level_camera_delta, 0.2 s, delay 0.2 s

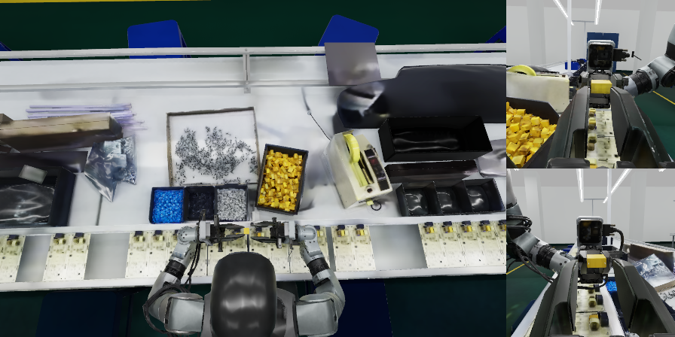R 14 872 124, -94 -34 0, 0 2 100, 28. L -25 873 124, 95 -32 4, 4 -1 -100, 16. Camera 1079, 1 94 34, 100 -1 0

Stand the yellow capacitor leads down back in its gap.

R539501500497528491501 L510513496499501536484
